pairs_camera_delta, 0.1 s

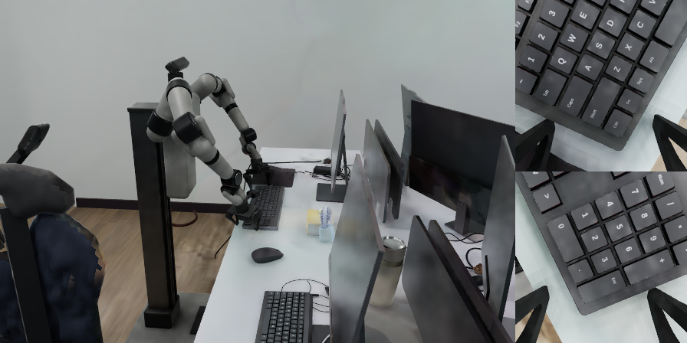R -42 211 1789, 19 77 61, 86 18 -48, 88. L 11 72 2170, 13 99 0, -93 13 -35, 89. Camera 822, 0 -94 -34

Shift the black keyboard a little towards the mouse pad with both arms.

R: position x=+5 y=-3 z=+3 rotation rx=+1.0 ry=+0.2 rz=-0.6 grip=+2 | L: position x=+3 y=+0 z=-6 rotation rx=-0.7 ry=+1.3 rz=-0.5 grip=+1
